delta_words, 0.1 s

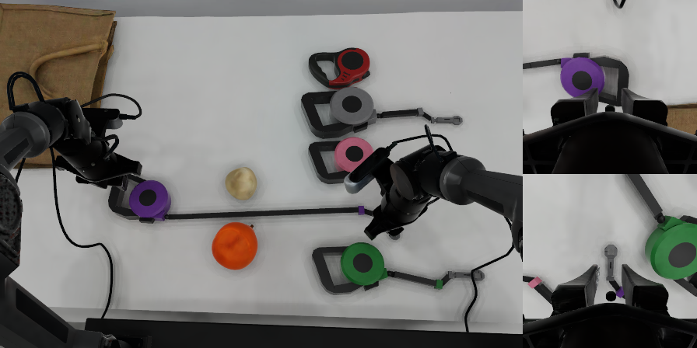R 173 816 244, 0 100 -2, -79 -1 -61, 29. L -327 772 315, 1 100 -2, -99 1 11, 30. Camera 864, -7 92 38, 100 7 0

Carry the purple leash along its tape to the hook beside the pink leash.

R left 7 down 2 away 5 cw 1 open 1 L left 15 down 13 away 6 cw 2 open 1
